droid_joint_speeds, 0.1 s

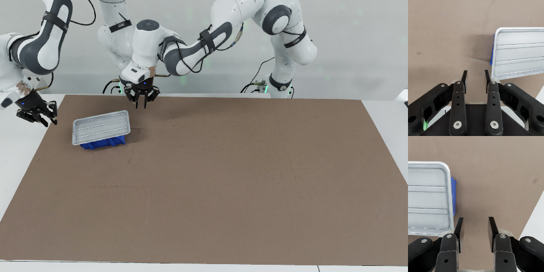R joints -38 -8 11 -127 5 117 -45, 451 -618 176, -3 7 -100, 29 -95 -8, 32. L joints -63 32 -8 -77 3 125 -82, 348 -281 172, 8 -26 -96, 27 -92 27, 32. Camera 1034 -24 881, -60 1 -80, 0 100 1

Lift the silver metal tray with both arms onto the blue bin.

done
